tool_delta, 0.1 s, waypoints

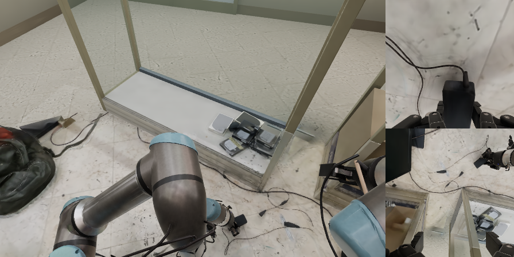R 360 459 247, 18 87 46, -95 3 32, 88. L 192 1030 337, 46 88 14, -38 5 92, 42. Camera 1088, 0 75 66, 100 0 0

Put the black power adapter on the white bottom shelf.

L495513496499500499460
